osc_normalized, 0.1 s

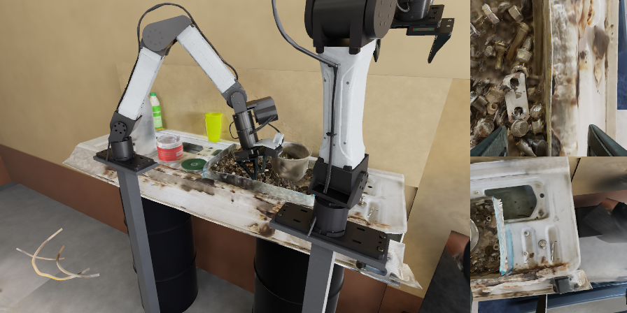R 270 -358 411, 49 -1 -87, -2 -100 0, 98. L 213 -44 66, 2 -31 -95, -100 -4 -1, 51. Camera -448 -387 440, 77 50 -40, 54 -84 0

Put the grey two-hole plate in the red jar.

[0.000, 0.000, 0.000, 0.000, 0.000, 0.000, -1.00, 0.002, -0.001, -0.002, 0.000, 0.000, 0.000, -0.04]
